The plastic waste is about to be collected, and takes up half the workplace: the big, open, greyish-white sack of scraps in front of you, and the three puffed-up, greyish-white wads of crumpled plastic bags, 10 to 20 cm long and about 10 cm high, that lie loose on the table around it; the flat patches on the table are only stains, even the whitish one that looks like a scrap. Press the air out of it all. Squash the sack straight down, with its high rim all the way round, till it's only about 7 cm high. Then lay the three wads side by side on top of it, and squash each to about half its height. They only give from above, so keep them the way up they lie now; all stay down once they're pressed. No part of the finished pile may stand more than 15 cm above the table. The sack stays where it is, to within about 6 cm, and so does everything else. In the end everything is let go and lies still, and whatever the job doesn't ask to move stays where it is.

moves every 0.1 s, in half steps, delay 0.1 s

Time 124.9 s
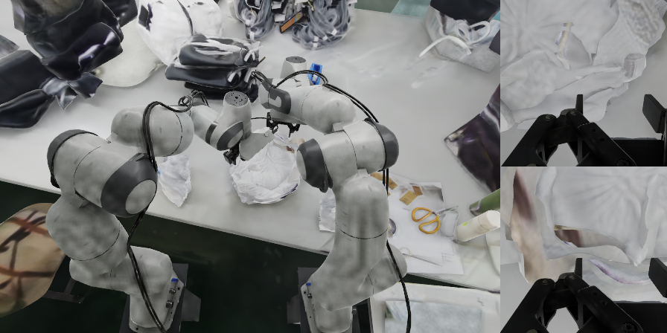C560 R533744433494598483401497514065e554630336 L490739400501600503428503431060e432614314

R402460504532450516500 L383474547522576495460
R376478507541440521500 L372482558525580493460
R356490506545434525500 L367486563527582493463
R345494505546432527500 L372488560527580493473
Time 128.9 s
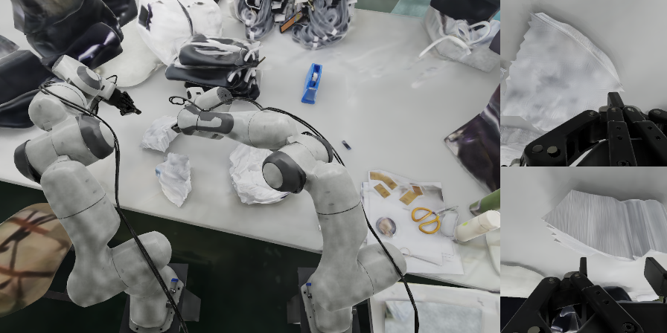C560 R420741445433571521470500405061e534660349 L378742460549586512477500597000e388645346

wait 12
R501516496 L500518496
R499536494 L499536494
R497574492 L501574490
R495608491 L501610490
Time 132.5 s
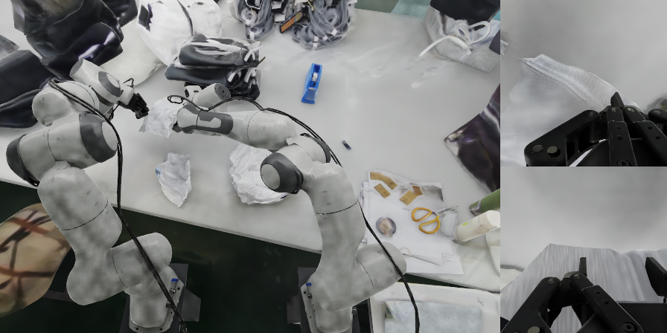C560 R419742446434573518473500404062e533662349 L394739455542589518471494596000e398631338

R589474453503490508500 L701504411490492487500
R583474453503490510500 L695508411493492489500
R577472452505490509500 L689508414493490489500
R573470455507490509500 L683506417495490491500
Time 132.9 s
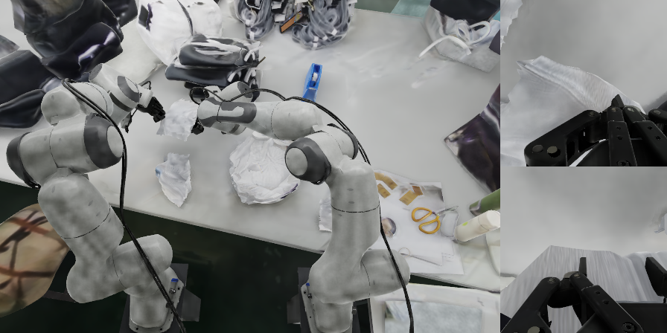C560 R440742441434574511480498402062e550649350 L416737448544588519466496594000e406624332

R569468455507490509500 L679506419495490491500
R567468455507490509500 L676504422495490493500
R565468456505490509500 L674504424495488493500
R565468456505490509500 L672504426495488493500
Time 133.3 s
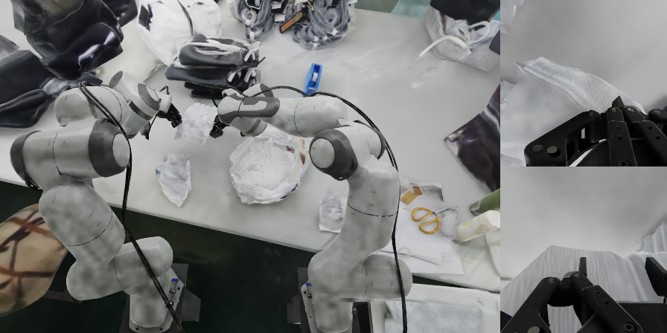C560 R458742437433574508486498401062e563642349 L434737443544587522461497592000e412620327

R563468456503488510500 L672504426495488493500
R563468456503488510500 L670504427495488493500
R561468456503486510500 L669504429495488495500
R557466457503486508500 L667504429495488495500
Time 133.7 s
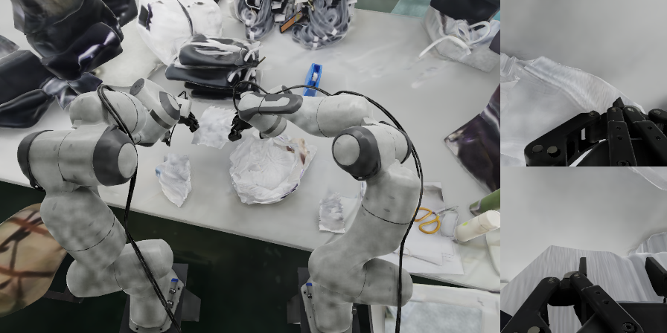C560 R474742433433574506490499401062e574637346 L449737438543587524455498589000e417617324

R555466457503486508500 L663502431497488494500
R553466457503486510500 L661502434497488494500
R553466455503486510500 L661502434497488494500
R553468457503486510500 L659500436497488494500
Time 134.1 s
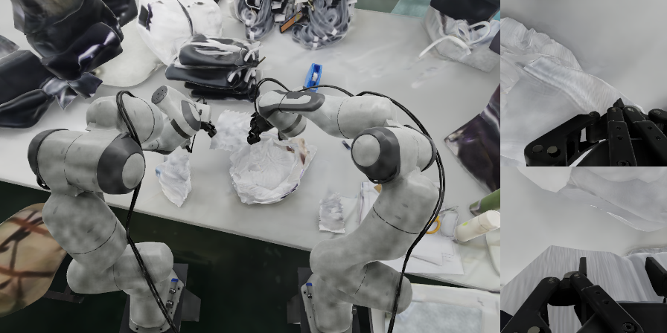C560 R494741429432574501497498400062e584632340 L469738432541587526449498586000e423616321

R551468457503484510500 L660500438497488494500
R549468458503484510500 L658500440499488494500
R547468460503484510500 L656500442500490496500
R547470460503484510500 L654500445500490496500
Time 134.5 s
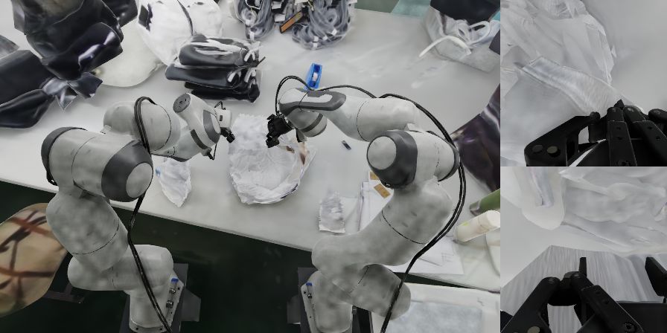C560 R509741425432574497502498400062e591629335 L484738426541587528444499583000e428616320

R547470460503484508500 L655502447500490496500
R548472462503484508500 L655504451500490496500
R548472464503484508500 L653506453500488496500
R548476464503484508500 L656506455500488496500
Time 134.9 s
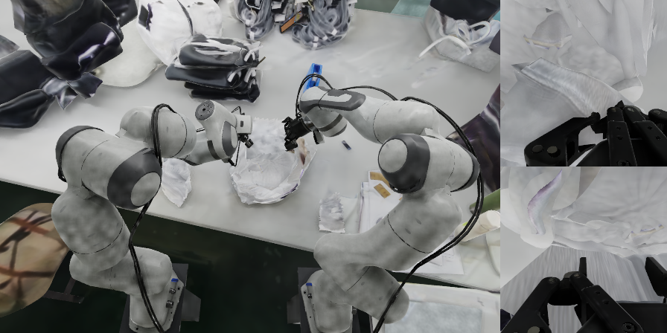C560 R527740419432573493509498400062e596626328 L503737419538587531439499579000e434616319

R550476466503484508500 L656508458501488496500
R553478469503484506500 L659508462501490494500
R545488472503484506500 L631518466501490494500
R535498477503486506500 L603528467503490494500
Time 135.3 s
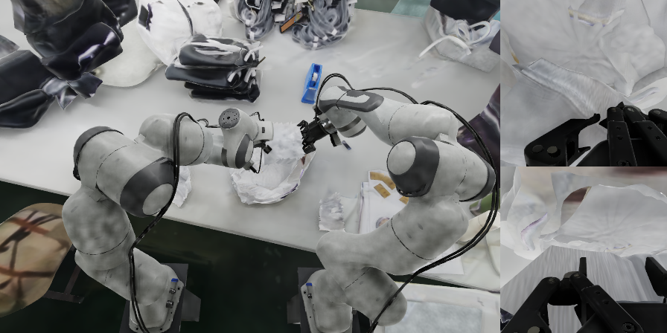C560 R543740414432573488514498401062e599624324 L519737413535588532434499575000e441618317

R506512487505488507500 L572542479503494494500
R487522494505490507500 L551550488503496496500
R472514501503492508500 L534542498
R465506506503494508500 L529532503
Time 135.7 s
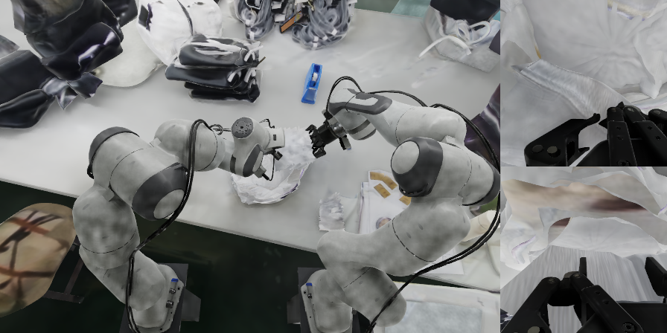C560 R551743411433573486518498402062e601625323 L527741408535588533432500573000e446619318

R461498509505496507500 L525522507
R459492513505496507500 L523514509505500495500
R459490513505496507500 L523512509505500495500
R459490513505496507500 L523512509505500495500
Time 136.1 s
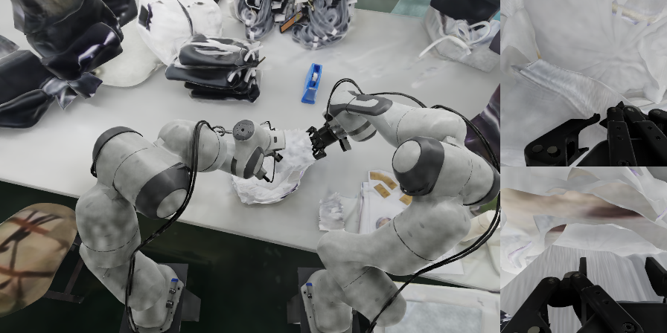C560 R552745410433573485519497402062e602626324 L527742408535588533432500573000e447620319

R459490513505496507500 L523512509503500496500
R459490513505496507500 L523512509503500496500
R458498515506494499500 L522524511503500496500
R456504518507494493500 L518534514503500496500
R454512520508494485500 L516546516503500496500
R454518520508494481500 L516554518505500495500
R454518520505494477500 L517556520505502495500
R456518518505496475500 L519556520505502495500
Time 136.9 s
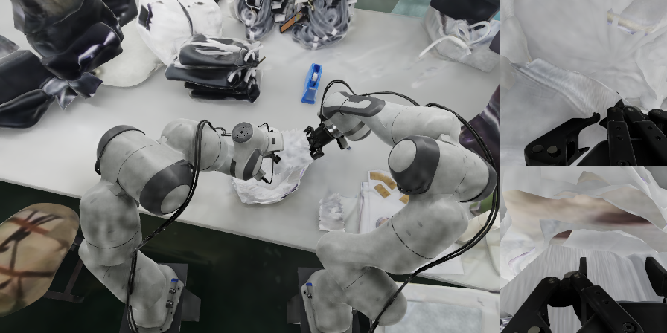C560 R550748412439578485521498402062e600626325 L525747409534588533431500572000e448622321

R456516518505496475500 L523552519505502495500
R456514518507496477500 L525548519505502493500
R477508513506498485500 L513534510505504493500
R499506510505498491500 L500522504503504494500
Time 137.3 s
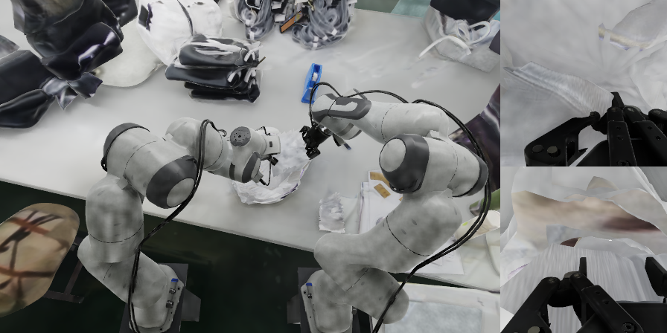C560 R550750413450585485523497403062e596625327 L523753410534588534430500571000e449625325

R527504507 L480510498503504496500
R553504507 L459500493504504498500
R559478507504500500500 L445478493502506500500
R556450509504500501500 L437458492500510504500
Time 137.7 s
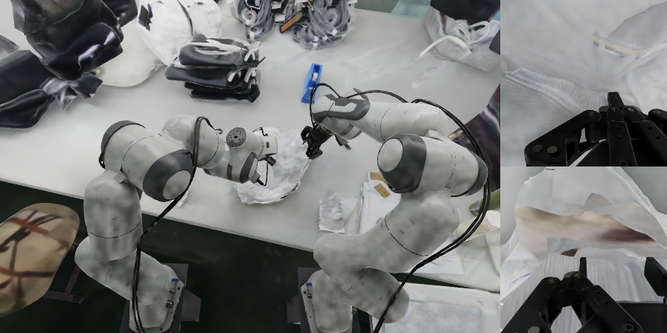C560 R554751414452587486522496402062e595624326 L521755411536587533431502572000e445625328

R540396511506504499500 L437416494497518510500
R524354511508506499500 L437384492492524517500
R501324510510510497500 L432360490487530522500
R487312506512510497500 L428350491485532524500
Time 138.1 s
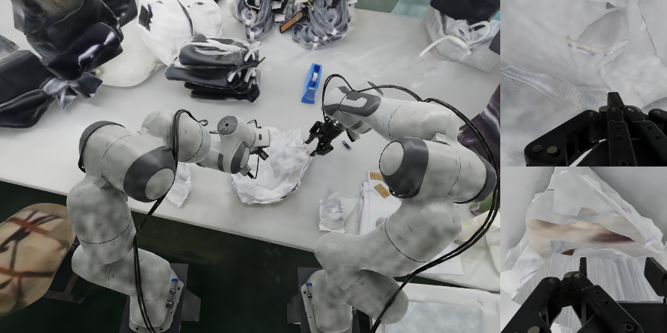C560 R562743414453587486519495402062e594621322 L515748412535589529434501576000e439621325

R449344498511510493482 L410376489488532520540
R417382494509510493482 L394410487494532515540
R370438490507508493486 L371458480495530509540
R339480486505508493495 L356492474496528502532
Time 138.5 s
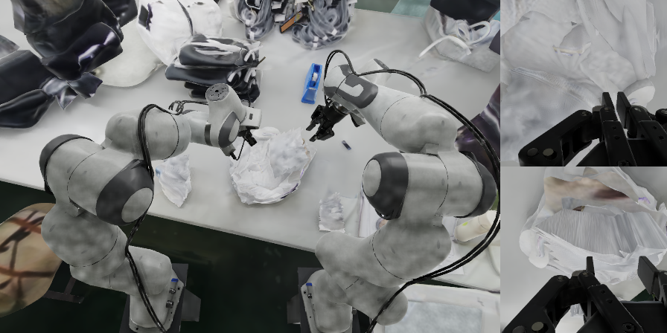C560 R556718415456589492514498401046e580613310 L500726412527595518447499585016e431612310

R321508484503508494500 L343510469498528500523
R315518491505508491500 L339516466500528500515
R316520495507510493500 L340512463500526500506
R320518498509510493500 L344508461500526500500
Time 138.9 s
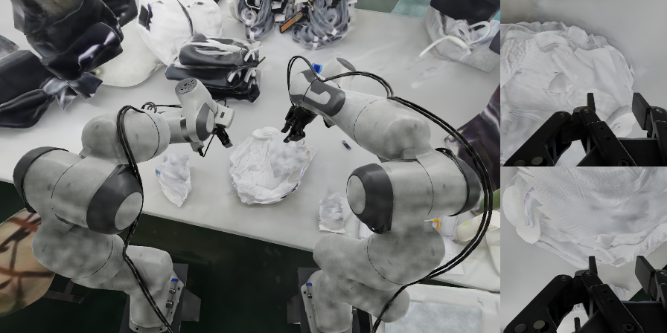C560 R530718411460591492511496401044e572611307 L477726411527595512459500591044e427610303

R323520502509508491500 L346506463502526498500
R321520504507508493500 L348506462502526498500
R315520507505506495500 L348508464502526498500
R308518510506506499500 L351510466502528498500
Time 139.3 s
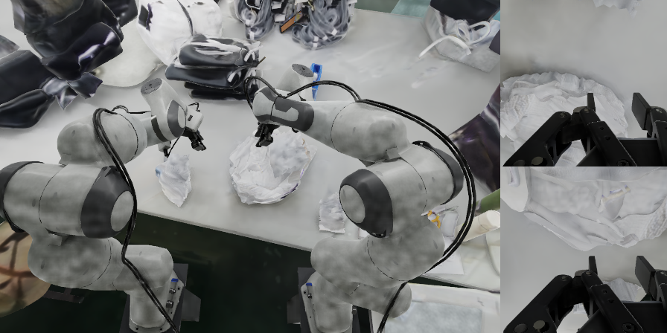C560 R505721407468595496507498400044e568612309 L452728408527596508470500595043e423609298

R304522510504506501500 L350514464502528498500
R304528508502508502500 L350518462502528498500
R307544500500506504500 L351530456500524500500
R310558493501506506500 L353540450500520500500
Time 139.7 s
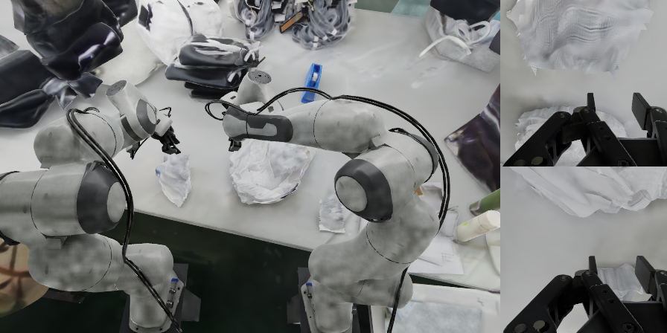C560 R480724404473596498504499400044e565617319 L428729404529596505481500598043e420609297

R323574484501504508500 L364552444500514500500
R334584478501502508500 L374562441500510500500
R365574482501500508500 L403560448500508500500
R390560489501500508500 L426554459500506500500
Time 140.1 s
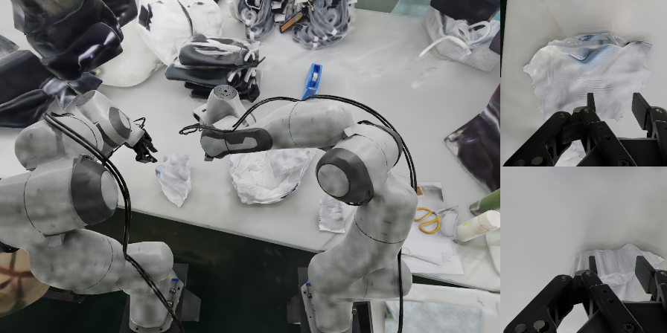C560 R457735398474597498502499400044e558624330 L407735396530595504485501599043e416609297

R424534503501500508500 L459538477502506502500
R449514514503502508500 L479526491502506504500
R464500519503502508500 L490518499504506503500
R470496518505500507500 L492514503504504503500
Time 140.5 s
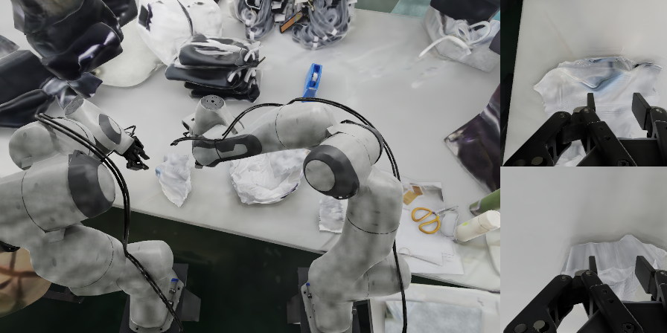C560 R449742396474596497502498400044e553629334 L400739392531595502486502599043e415609298

R471496514505500507500 L494514503504504503500
R471496512503500508500 L494514503504504503500
R475500507503500506500 L496514500
R483500506 L498510500
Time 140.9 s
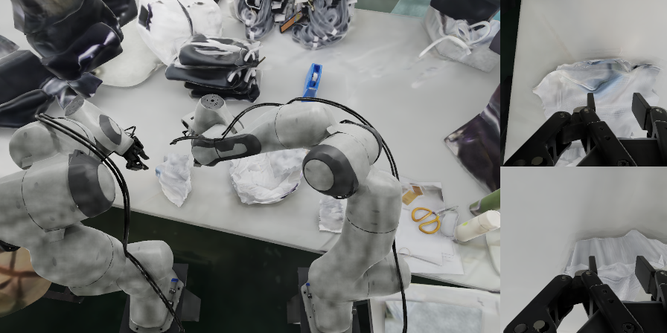C560 R447741397472596499502499400044e552629335 L400740392530595503487501599043e415609298

R490502503 L500506500
hold
hold
hold
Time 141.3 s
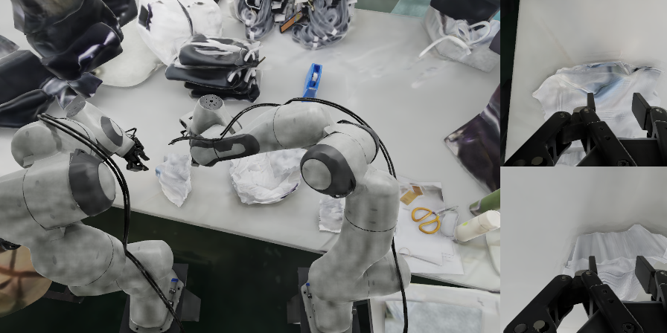C560 R445741398470595499502500400044e552630336 L399741392529596503488500599043e415609299

hold
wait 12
R502516498 L500516500
R501534496 L502534500
R499570494 L504570498
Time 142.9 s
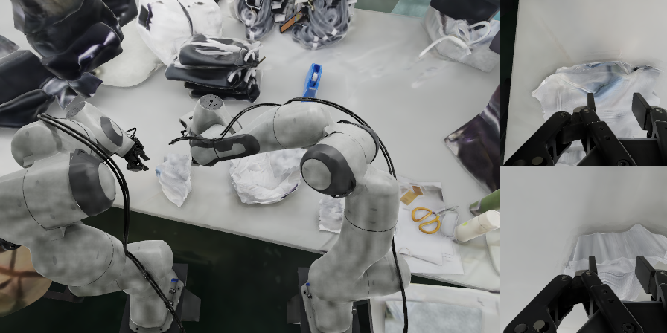C560 R446742398470596499502500400044e551631336 L400741392529596504488500599043e414609300

R495604493 L506604497
R483614492 L518614498
R473610491 L530610500
R457578493 L551578508
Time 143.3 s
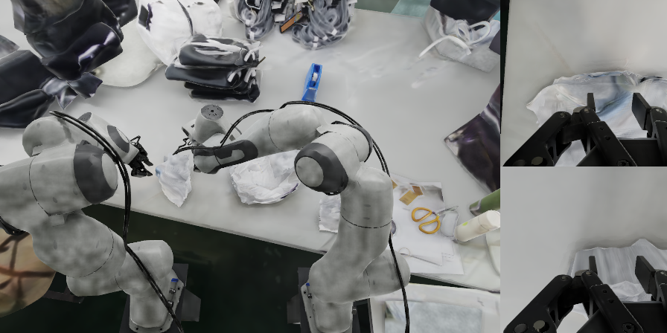C560 R446751398471596500502501400044e550634338 L400751392530595505487499599043e413611305

R443544497 L566548512
R438518502 L568522514
R438506506 L564508512
R454488506 L547488506
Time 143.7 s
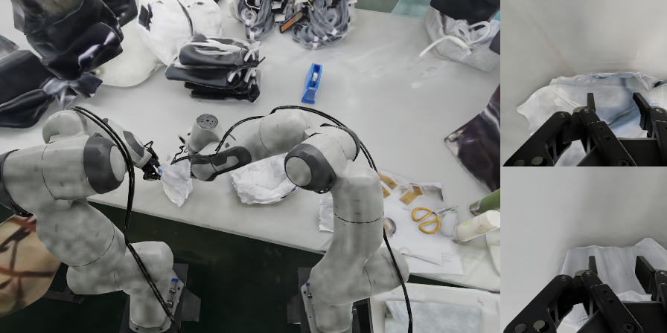C560 R441760396471596500502500400044e545639341 L409760393529596504489499599043e414613313

R458472501 L546470500
R459438497 L554436497
R459406495 L564404496
R464376488497498504500 L575376491494504497500
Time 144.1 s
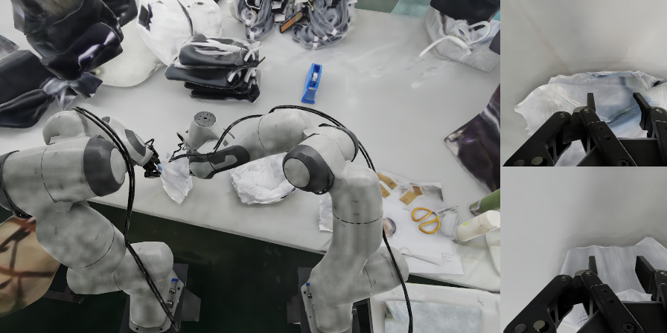C560 R441759397472596501501501400044e544639341 L409759395528596506486498599043e415612312

R466360482495498507500 L585360485493504495500
R485362476495496509500 L606364479493504495500
R503372471493494511500 L624374475491504495500
R532406466493492511500 L653408469489504495500
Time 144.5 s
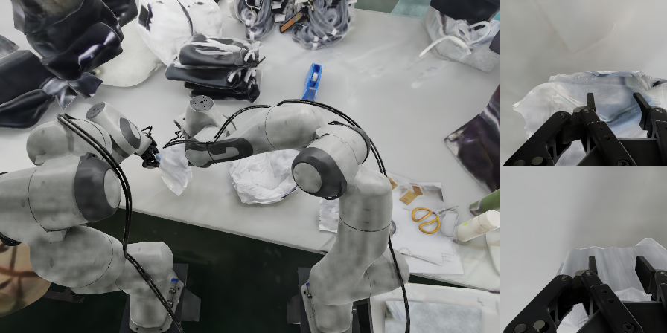C560 R443742400475597502500502400044e547632335 L412742397527596509485496599043e417609299

R554436461494492513500 L675436464489504495500
R569464457494490513500 L689466461489504495500
R573480455496490513500 L694482458489504495500
R573486455498490512500 L692490458489502495500
